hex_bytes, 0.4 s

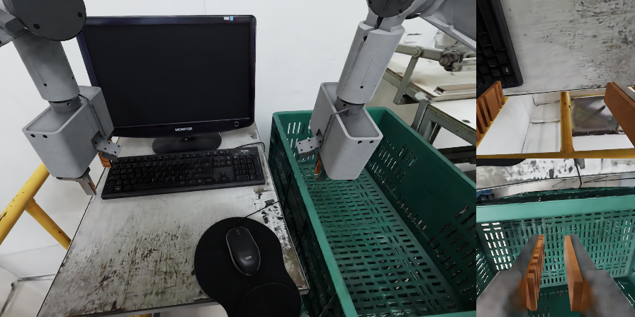R 156 309 308, 0 99 11, -2 -11 99, 13. L -271 313 306, -10 99 1, 1 1 -100, 64. Base. Camera 482, 0 66 75, 100 1 0

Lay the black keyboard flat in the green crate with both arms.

800800800800800800D348008008008008008001518F4822830
